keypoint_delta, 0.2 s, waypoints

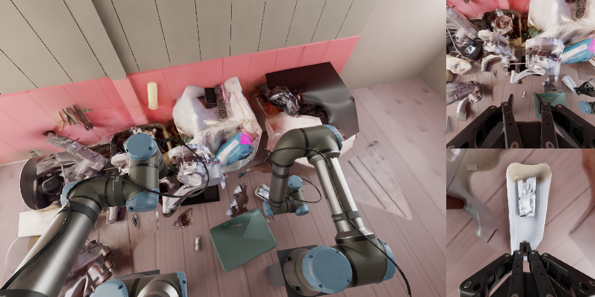R 376 1329 423, 1 100 -1, 53 0 85, 10. L -230 763 336, -5 99 16, 95 0 31, 51. Camera 1387, 0 85 53, 100 0 0

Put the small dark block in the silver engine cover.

R499507500505500507495500491 L500500500504500501496500499
